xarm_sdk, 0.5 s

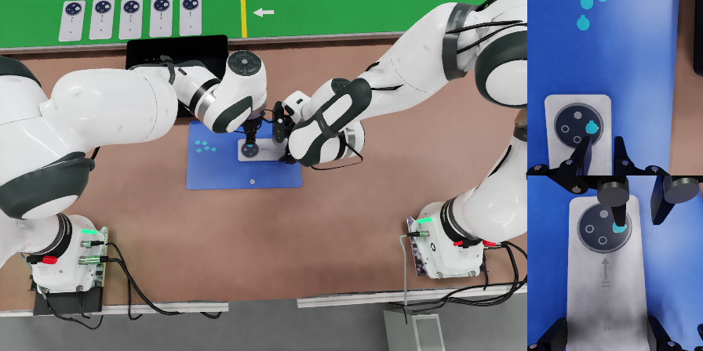R 255 -82 14, 0 36 -93, 100 -2 -1, 74. L 287 11 58, 0 -1 -100, 100 -1 0, 24. Camera -158 -8 1029, 31 -1 -95, -4 -100 0
right.set_servo_cartesian([255.2, -82.2, 14.3, -179.3, -21.0, 88.4])
right.set_gripper_position(698)
left.set_servo_cartesian([286.6, 11.5, 58.1, 179.7, 0.3, 89.2])
left.set_gripper_position(225)

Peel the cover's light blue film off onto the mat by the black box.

right.set_servo_cartesian([256.5, -87.0, 7.8, -180.2, -20.4, 89.3])
right.set_gripper_position(571)
left.set_servo_cartesian([273.2, 13.9, 42.8, 180.5, -0.2, 90.3])
left.set_gripper_position(221)
